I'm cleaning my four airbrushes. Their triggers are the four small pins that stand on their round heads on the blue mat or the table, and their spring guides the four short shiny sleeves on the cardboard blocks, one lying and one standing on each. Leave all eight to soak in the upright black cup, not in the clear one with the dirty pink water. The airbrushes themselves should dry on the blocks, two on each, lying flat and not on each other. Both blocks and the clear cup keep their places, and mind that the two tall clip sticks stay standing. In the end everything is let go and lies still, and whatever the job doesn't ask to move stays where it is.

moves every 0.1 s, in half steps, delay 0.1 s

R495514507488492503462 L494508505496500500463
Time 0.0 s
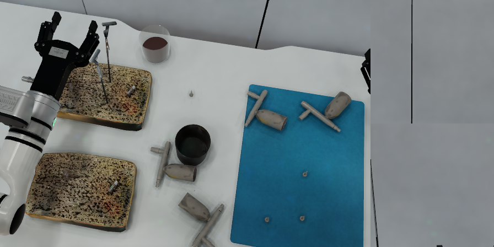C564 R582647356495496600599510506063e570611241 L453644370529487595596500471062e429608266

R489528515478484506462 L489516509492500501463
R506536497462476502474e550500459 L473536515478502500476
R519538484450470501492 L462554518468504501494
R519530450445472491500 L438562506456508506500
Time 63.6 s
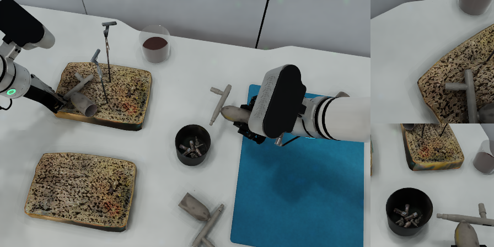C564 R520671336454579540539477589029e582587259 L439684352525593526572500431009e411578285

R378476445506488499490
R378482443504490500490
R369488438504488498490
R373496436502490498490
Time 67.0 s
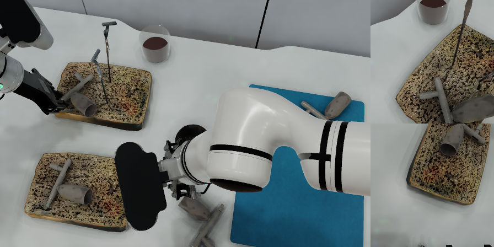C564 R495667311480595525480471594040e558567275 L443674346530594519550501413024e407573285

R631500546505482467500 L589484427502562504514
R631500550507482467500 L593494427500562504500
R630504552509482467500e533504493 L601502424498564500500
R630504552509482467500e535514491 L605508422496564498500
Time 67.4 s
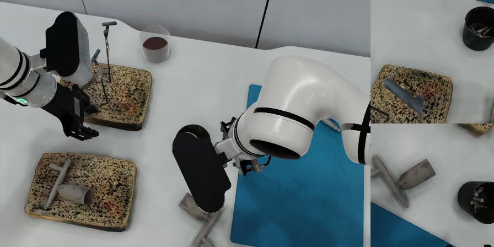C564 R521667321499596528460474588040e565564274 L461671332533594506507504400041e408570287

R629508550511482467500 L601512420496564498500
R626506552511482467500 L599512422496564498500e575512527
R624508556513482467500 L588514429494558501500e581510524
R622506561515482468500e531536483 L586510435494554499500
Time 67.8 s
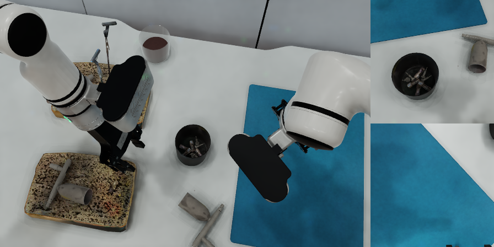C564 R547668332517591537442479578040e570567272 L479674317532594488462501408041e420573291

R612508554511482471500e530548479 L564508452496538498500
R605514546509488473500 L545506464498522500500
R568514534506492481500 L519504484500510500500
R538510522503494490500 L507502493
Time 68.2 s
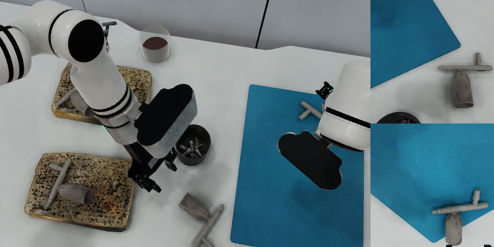C564 R569669343531582548429486570040e574573270 L490675309529593479442500419041e431575293

R511506509e505522491
R506504501e507518491 L502500496
R501506494 L502500496
R502504496 L502500496
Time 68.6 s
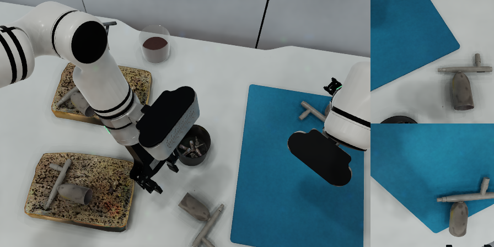C564 R572670346532581549428487568040e574576269 L491676309529593479441500419041e431575293

hold
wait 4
R499518508498504496500 L517510486500498500500
R500534516495508492500 L534522473500496502500
R492550519496506496500 L543528466
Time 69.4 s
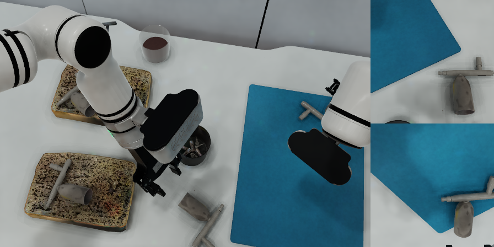C564 R574673347536581547429491570040e569579269 L494678306529593479443499418041e433577293

R492558519 L545524470
R497558514500496504500 L532532481
R495556513505492508500 L519540490500504498500
R495544507503494508500 L504544498
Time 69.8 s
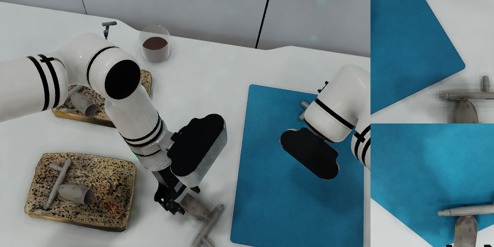C564 R574682351535581548428490569040e559586269 L500683301529593479442500419041e438580292

R496532500 L504540496
R492514501500500502460 L504522498500500500460
R490502499502500502460 L504506500500500500460
R492498501502500500473 L500500504502500500472
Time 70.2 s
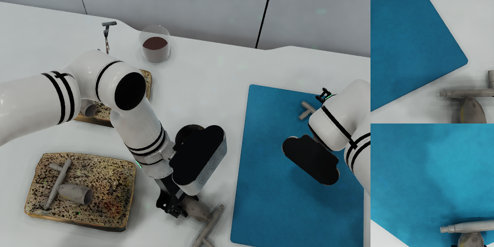C564 R573687351532581549427488568029e554590267 L500689301529593478441499419029e441584290

R504498500500500498473e498502498 L500498504502500500472
R504498502500500498473 L498500504500500500472
L497500506
hold
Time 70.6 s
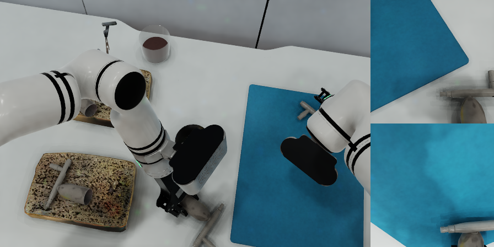C564 R573687351532581549427488568029e555590267 L500689301529593478441499419029e441584290

hold
hold
hold
hold
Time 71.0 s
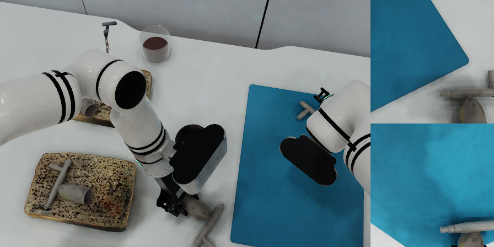C564 R573687351532581549427488568029e555590267 L500689301529593478441499419029e441584290

hold
L500482504500492500490
L503464508500486500490
L497444528504464500490
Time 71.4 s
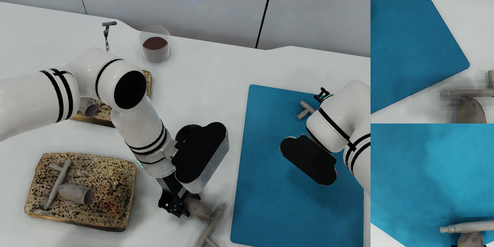C564 R573687351532581549427488568029e555590267 L502686300530593479445499417029e439582291

L490432545506442499490
L481440558506436499490
L474456563506436499490
L472470561506434499490
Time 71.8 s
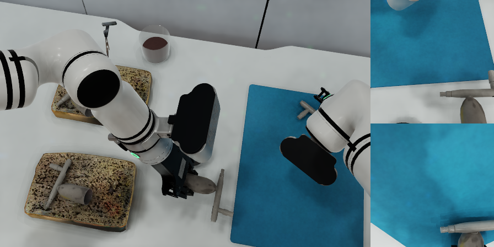C564 R573687351532581549427488568029e555590267 L500673310536593496490500401029e428572294

L472476559506434499490
L470480561506436499490
L470482561504438500490
L468488561504438500490
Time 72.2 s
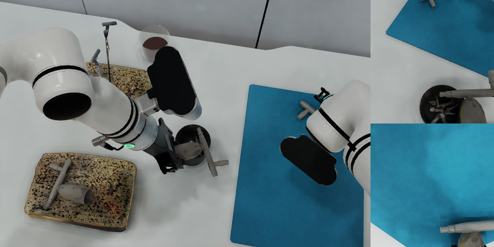C564 R573687351532581549427488568029e555590267 L495670320534593514534501406029e423567294

L466494560502436500490
L467498557502436500490
L467502555502436502490e520504504
L467508551500436502490e529506505
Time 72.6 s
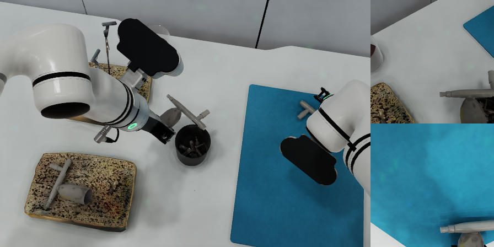C564 R573687351532581549427488568029e555590267 L488669332524593529575501434029e424567294

L469508553500438500490
L468512547500436500490
L468516543498434500490
L473520535498436500490
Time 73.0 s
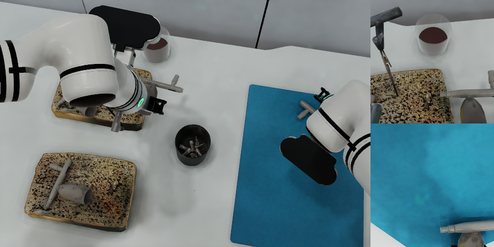C564 R573687351532581549427488568029e555590267 L480671343507593536598501478029e431570295

L477524528498436498490
L479530516498436500490
L481534510498436500490
L492534497498448500490
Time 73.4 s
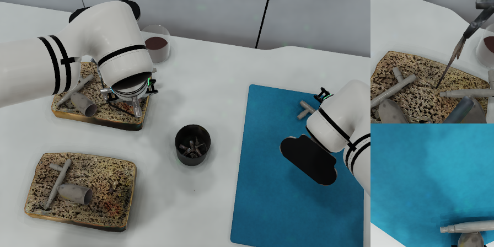C564 R573687351532581549427488568029e555590267 L474675350490593535596500527029e442575294

L495532492500456500490
L499526490500470500490
L499520490500480500490
L502510496500490500490
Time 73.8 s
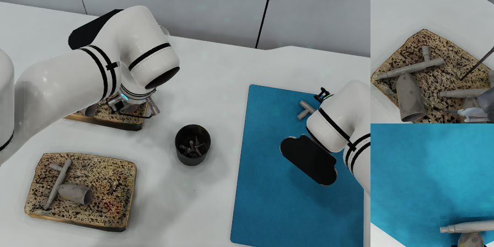C564 R573687351532581549427488568029e555590267 L471681349480593530584500554029e454579291

L504504500
L504500502
hold
hold
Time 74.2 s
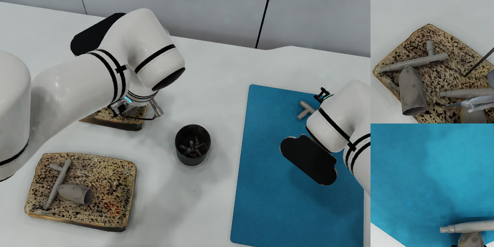C564 R573687351532581549427488568029e555590267 L472682348479593529583501556029e457580289

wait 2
R490486503 L500498502500500500514
R483474508 L500498500500500500512
R455452508496484498490 L500498500500500500510
R432438503492472497490 L498498500
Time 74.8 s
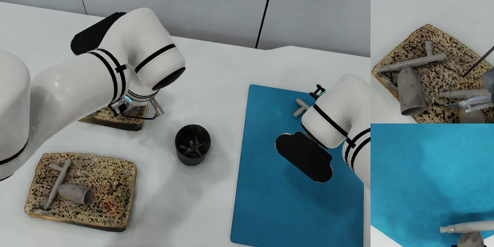C564 R567683352530582549425489565028e558586268 L472682348480593530583500556040e456580290

R405440489489454495490 L501484494
R391450476489442495490 L505470489498502500500
R382466463490436497490 L503458486496506502500
R382472461490436497490 L494450484494508503500
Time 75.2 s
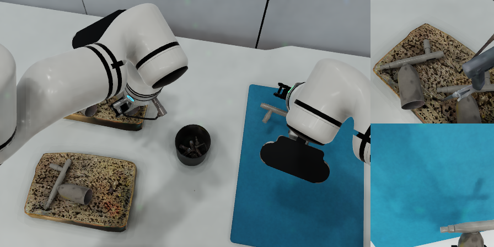C564 R547674348515585551407495537028e565579270 L473678346480594529584501555040e453577291

R379480457492436499490 L467444469487518507500
R373482456494436503490e506494499 L437438456479524512500
R375490452494436503490e500502500 L402444447477530512500
R375494450494438505490 L386454443477534508500
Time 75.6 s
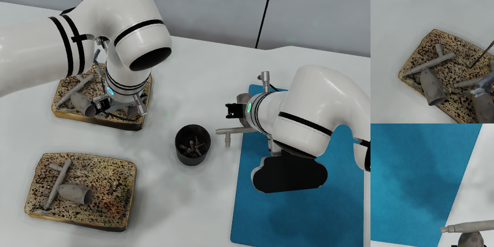C564 R522670340492587548401497489028e567575271 L466667338479595521591512539040e441570295

R370498448497438506490 L367466438482532504500
R367498451499440510490 L368472440486532497500
R368504448499442512490 L367478438491534491500
R368506448499444512490 L368480440495532486500
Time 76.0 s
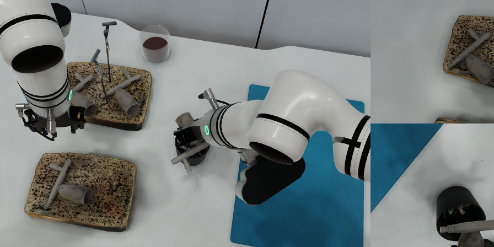C564 R496669330469587538417494445028e563576272 L443661325484598514598515510040e414561290

R368516448501448514490 L368490444496532482500e363430393
R368522446501452514490 L375496450500530478500e388432382
R389540448499466512490 L404500467501518486500
R405550453497476512490 L430506483497506494500
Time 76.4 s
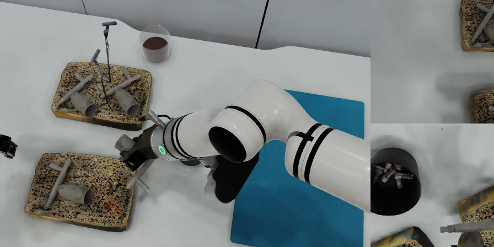C564 R471673321450583525444491417028e552583270 L421659315500599514599502483040e389550272

R440546464497488506490 L476504496
R467538473494500503490 L492500499
R485518489
R494506497
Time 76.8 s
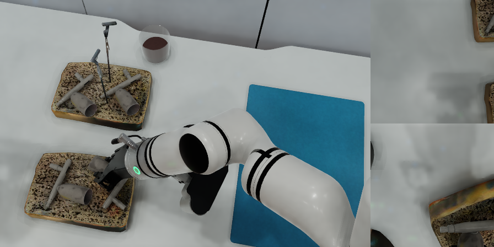C564 R461681315446582520452489413028e541590266 L414660313503599513598500481040e386548267

hold
hold
hold
R498498498498500502514
R500498498500500502513
